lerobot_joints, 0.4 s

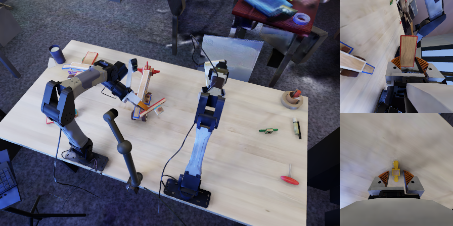R joints 1 140 123 -65 -6 -28, 509 -227 18, 14 9 -99, 49 -87 -1, 58. L joints -10 91 71 -74 68 24, 228 28 219, -20 -91 -37, -40 -27 88, 63. Camera -246 -248 1037, 51 17 -85, 32 -95 0
{"right_j1.pos": 0.9, "right_j2.pos": 140.3, "right_j3.pos": 123.2, "right_j4.pos": -64.6, "right_j5.pos": -5.7, "right_j6.pos": -28.3, "right_grip.pos": 60, "left_j1.pos": -10.4, "left_j2.pos": 91.4, "left_j3.pos": 71.3, "left_j4.pos": -73.9, "left_j5.pos": 68.3, "left_j6.pos": 23.6, "left_grip.pos": 65}

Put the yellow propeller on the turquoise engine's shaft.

{"right_j1.pos": 1.0, "right_j2.pos": 140.3, "right_j3.pos": 123.2, "right_j4.pos": -64.3, "right_j5.pos": -5.7, "right_j6.pos": -28.3, "right_grip.pos": 56, "left_j1.pos": -10.4, "left_j2.pos": 91.4, "left_j3.pos": 71.3, "left_j4.pos": -73.9, "left_j5.pos": 68.3, "left_j6.pos": 23.6, "left_grip.pos": 23}
